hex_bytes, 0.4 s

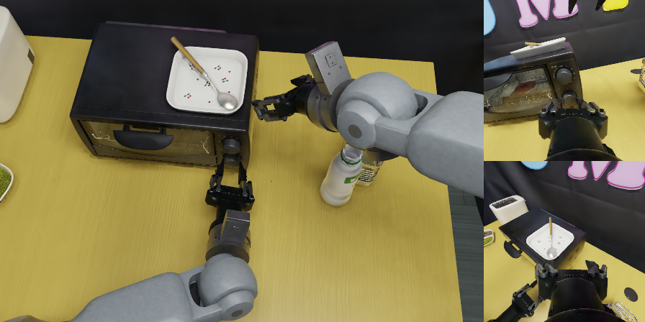R 55 729 505, -37 71 60, 84 -1 54, 82. L -21 913 455, 2 36 93, 97 21 -10, 35. Camera 995, 0 89 45, 100 0 0

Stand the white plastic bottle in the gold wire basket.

4539C453577387687F0627EE8067EC7FD7FA80B6D5
